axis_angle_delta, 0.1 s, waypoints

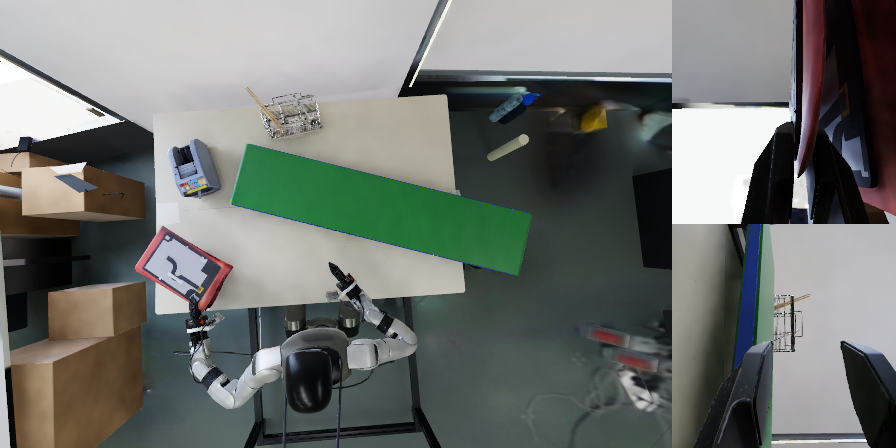R 255 -65 138, 81 58 2, -1 -2 100, 40. L 181 408 157, 99 11 -4, -4 -2 -100, 7. Camera 338 -84 1199, 6 -1 -100, -8 -100 0

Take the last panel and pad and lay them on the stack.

right position: 0.1 -0.1 -0.1; rotation: -0.64 0.76 0.01 0.9; gripper: 4.0
left position: -0.4 1.1 0.8; rotation: 0.53 -0.58 0.62 2.0; gripper: 0.0
